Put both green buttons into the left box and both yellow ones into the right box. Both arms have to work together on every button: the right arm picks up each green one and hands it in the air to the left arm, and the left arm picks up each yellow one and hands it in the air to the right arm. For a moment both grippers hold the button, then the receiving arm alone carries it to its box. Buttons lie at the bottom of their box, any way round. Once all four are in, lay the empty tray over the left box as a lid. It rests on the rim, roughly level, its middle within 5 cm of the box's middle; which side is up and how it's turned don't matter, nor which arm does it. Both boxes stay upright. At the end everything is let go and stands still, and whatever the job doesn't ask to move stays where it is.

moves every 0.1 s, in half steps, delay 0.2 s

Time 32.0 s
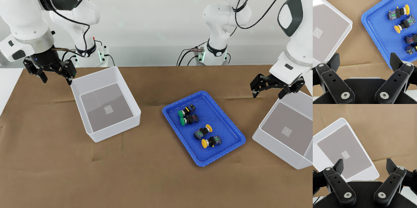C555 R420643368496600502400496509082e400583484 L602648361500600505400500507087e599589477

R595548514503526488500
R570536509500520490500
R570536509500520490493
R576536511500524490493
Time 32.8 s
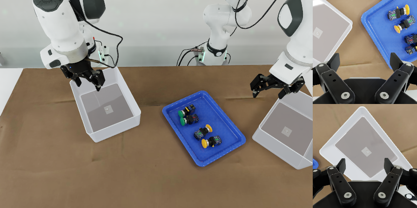C555 R443654373502600505404500529075e403583483 L602648361500600505400500507087e599589477

R590542512501526488500
R572534511500520490500
R571534513502520490494
R578536512502522490494
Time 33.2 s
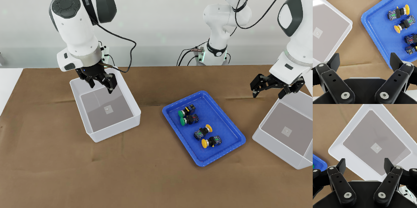C555 R453659374505600505407503538075e405584482 L602648361500600505400500507087e599589477

R587540514502526490494
R572534509502520490500
R576536511502520490500
R578536512502522490500
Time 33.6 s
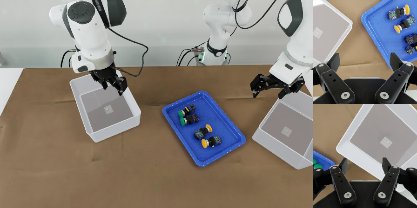C555 R465664377508600505412504547069e407585480 L602648361500600505400500507087e599589477

R587540514502526490500
R572532511502520490500
R575534513504520490493
R578536512504522490493
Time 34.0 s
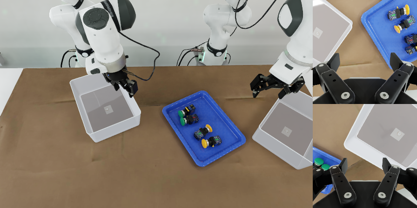C555 R475669379511599505417506555069e409585478 L602648361500600505400500507087e599589477

R589540514504526490494
R572534511502522490500
R576534511502522490500
R578536512502522490500
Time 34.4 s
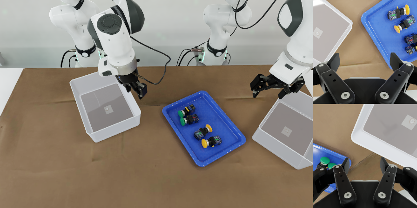C555 R485674381514599506422507563062e411587476 L602648361500600505400500507087e599589477

R589538514504526490500
R571532513504520490500
R575534513504520490493
R580534510505522488493
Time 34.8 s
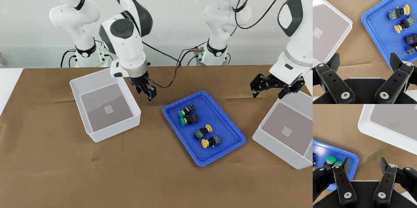C555 R496679383516599505429508570062e414588473 L602648361500600505400500507087e599589477

R592536510505526488493
R576528509502520490500
R576528509504520490500
R572524505504520490500
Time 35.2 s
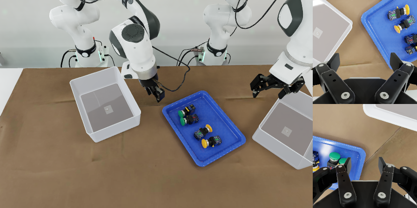C555 R506684385520598505436509576056e416590471 L602648361500600505400500507087e599589477

R570522503504520490500
R568520501502518492500
R562518501502516492500
R548510496502512492500
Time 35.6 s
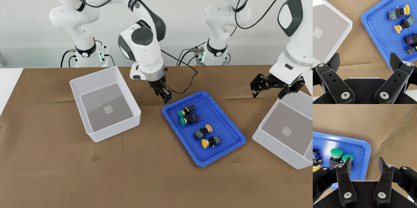C555 R513688387522597504442510581056e419592469 L602648361500600505400500507087e599589477

R540508494502510494500
R534506492502508494500
R534504494502508494500
R536506494500508494500
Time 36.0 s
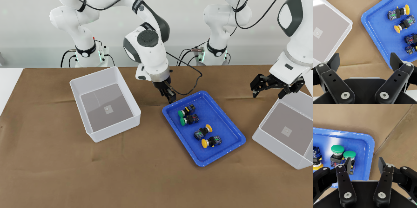C555 R518690388523597504445510583056e421593468 L602648361500600505400500507087e599589477

R538506496500510494500
R538506496500510494500
R534506496502508494500
R526504493502506496500
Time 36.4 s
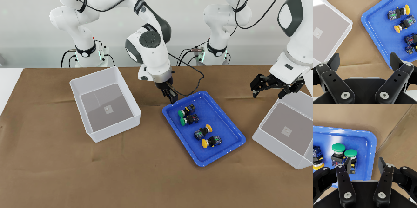C555 R520691388524597503448510585056e422594467 L602648361500600505400500507087e599589477

R522500491500504496500
R518498491
R518498491
R516498493
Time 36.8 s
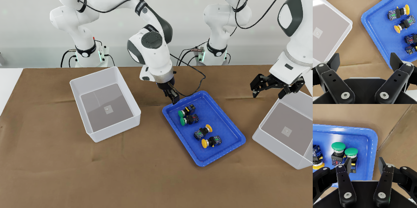C555 R522692388525597504449510585056e423594467 L602648361500600505400500507087e599589477

R516500495
R512500497
R506502498
R502500498
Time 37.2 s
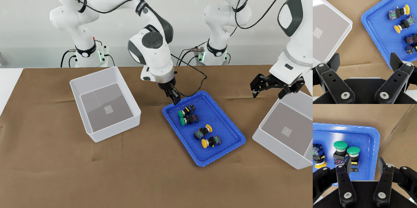C555 R523692387526596503450511586056e423595466 L602648361500600505400500507087e599589477

hold
hold
hold
hold
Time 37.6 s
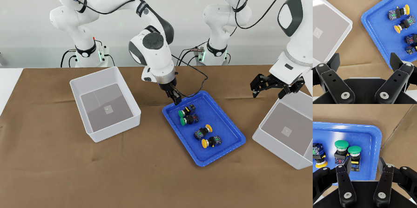C555 R524692387526596503450511586056e424595465 L602648361500600505400500507087e599589477

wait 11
R498500502500500500495
R516506505500500506500 L498500502
R536512508499500512500 L496502502500500502500
R562522509499500520500 L494502504
R584532508497500526500 L492504506500498504500
R598542502497500530500 L490504508500498506500
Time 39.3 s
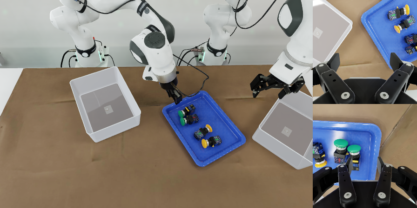C555 R526692388525597503450510586051e425596465 L602648361500600505400500507087e599589477

R576538491497500524500 L490504508500498506500
R575542485495500524500 L488504509500498508500
R573542481495500526500 L487504511498498510500
R577540483493500530500 L487504513498498510500
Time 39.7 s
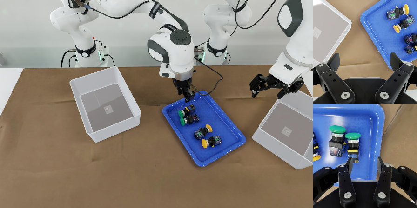C555 R538695393514599503450504586051e434604462 L601649361499600506400499507087e599589477

R571548485493500526500 L483506517497496512500
R563558485493500520500 L479506523497496514500
R539568482493500514500 L475506527497496518500
R519572479494500510500 L473506531495496518500
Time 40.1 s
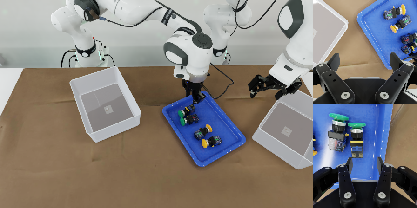C555 R548701394503600503449499586051e445616458 L599650362495600506400494506087e599589478

R503568478494500508500 L472506533495496520495
R499562480492498508500 L472506535495496520495
R493546478490498506500 L472506535495496520494
R485536475490498506500 L472508535495496520500
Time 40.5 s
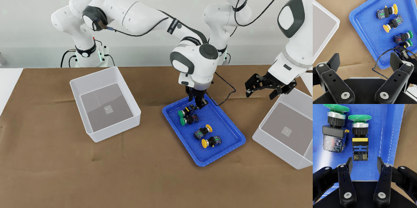C555 R550711393501600505450496587051e450623456 L595652364486599505401486503083e600588481

R487524477490498504500 L472508535495496520500
R489516483492496504500 L472508535495498520500
R490512490492496504500 L474508533495498520500
R492512494492496504500 L474506533495498520500
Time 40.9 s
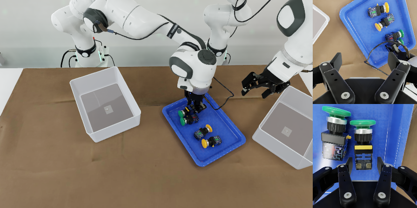C555 R549714390501600504451497587051e450625456 L592654367479598504402479501081e600586484

R492512494492496504500 L483502527495498514500
R492510494494496506500 L483502525495498514500
R492508496494496506500 L483500525495498512500
R496504498496496504500 L483502523495498514500
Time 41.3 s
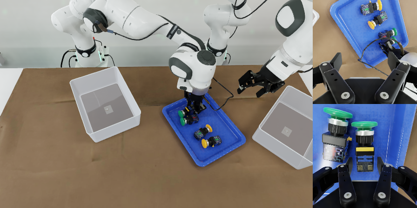C555 R548715390500600502450498587051e450625455 L589655370471596503404471500081e601585488

R498502500496498502460 L483502523495498514495
R500500500498498502460 L483502523495498514495
R500498500500500500460 L483502523495498514495
R500496500500500500468 L487500521495498512500
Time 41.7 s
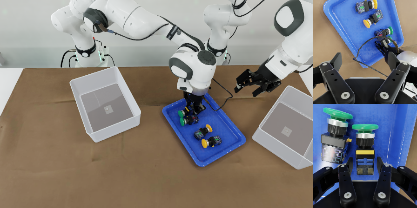C555 R548716389499600500449499586032e450625456 L586657371466594503406466499077e601585490

R500496500500500500469 L491496518496498508500
R500496500500500500469 L495494514496498506500
R500496500 L497492512496500504500
R500496500 L498494510496500504500
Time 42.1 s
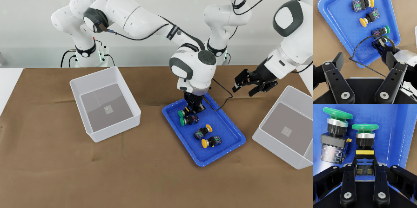C555 R548716389499600500449499586032e451625456 L585657373463593503407463498076e601584491

R500496500 L498494510496500504500
R500496500 L498494510
R500496502 L500496508
R500496502 L500498506
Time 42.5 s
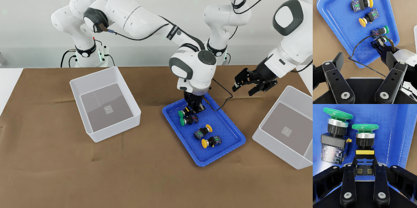C555 R548716389499600500449499586032e451625456 L585657373462593501407462498076e601584492

hold
hold
L498502496
L498502496
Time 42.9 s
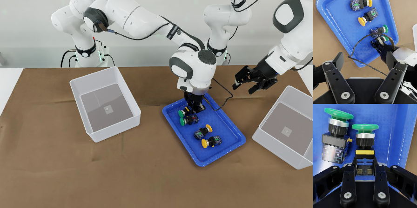C555 R548716389499600500449499586032e451625456 L585656375462592501408462499076e601583494

L498500496
L498500496
L498500496
L498500496
L500500496
L500500496
L502500496
L500500496
L500500496
L500500496
L500500496
L500500496
L500500496
L494504500500498506500
L486508505500496510500
L479510513499496514500
L477514521499496516500
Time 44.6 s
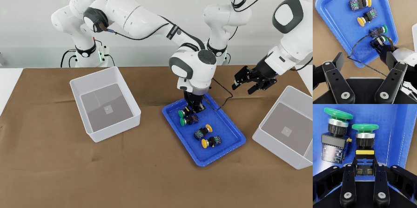C555 R548716389499600500449499586031e451625456 L584656374460592500408460498076e601583494

R500478502 L477518527497498516500
R500456502 L476518533497498516500
R502428502500498498490 L478514537497498516500
R506410504500494496490 L478510539495496516495
